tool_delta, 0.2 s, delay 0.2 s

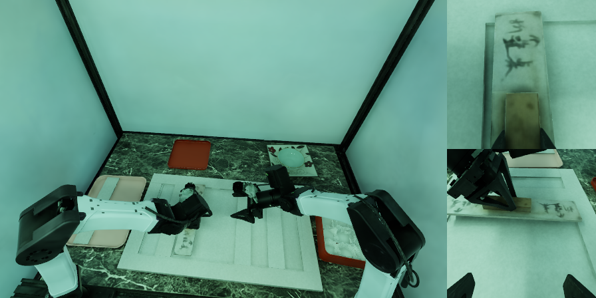R 50 707 412, -87 48 8, 9 0 100, 80. L -109 758 407, 10 79 60, 99 -3 -13, 29. Camera 817, 1 72 70, 100 -1 0

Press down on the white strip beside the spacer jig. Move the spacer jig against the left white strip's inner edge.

R501499498501500500499 L485492509504499502490
